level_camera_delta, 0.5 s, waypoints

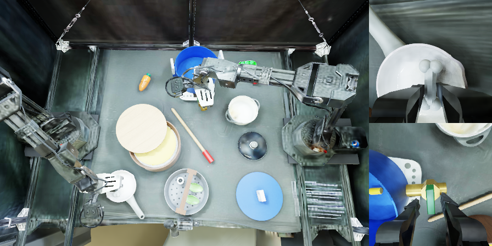R 73 822 352, 1 100 -1, 13 -1 -99, 31. L -260 898 22, 26 95 -17, -97 25 -8, 14. Camera 924, 0 96 29, 100 0 0

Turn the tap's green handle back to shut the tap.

R499488500500500499501 L497505503502500501486
